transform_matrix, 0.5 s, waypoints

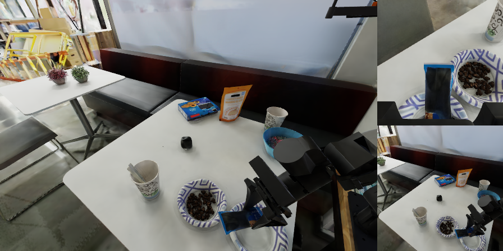R 274 175 76, 51 56 -66, 74 -68 0, 39. Camera 302 403 509, 45 -66 -60, -84 -55 -3
matrix: 0.443 0.737 0.510 0.274 0.484 -0.675 0.556 0.175 0.755 0.001 -0.656 0.076; gripper: 0.039

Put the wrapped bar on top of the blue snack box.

matrix: 0.510 0.344 0.788 0.424 0.229 -0.938 0.262 0.033 0.829 0.047 -0.557 0.146; gripper: 0.036
